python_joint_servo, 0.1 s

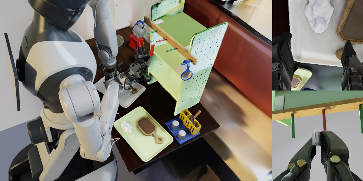R joints -84 -75 43 -114 103 -46 33, 395 -71 395, 82 -6 57, -8 98 21, 6. L joints -45 -100 71 -123 129 -5 6, 253 127 99, 0 -2 -100, 83 55 -1, 65. Camera -40 -735 1077, 31 57 -76, 88 -47 0
right.servo_j([-1.472, -1.312, 0.747, -1.984, 1.797, -0.797, 0.575])
right.gripper.move(0.006)
left.servo_j([-0.779, -1.740, 1.232, -2.143, 2.250, -0.092, 0.097])
left.gripper.move(0.065)

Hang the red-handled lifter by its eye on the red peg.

right.servo_j([-1.499, -1.338, 0.775, -1.985, 1.762, -0.761, 0.565])
right.gripper.move(0.000)
left.servo_j([-0.716, -1.756, 1.249, -2.119, 2.254, -0.115, 0.069])
left.gripper.move(0.066)
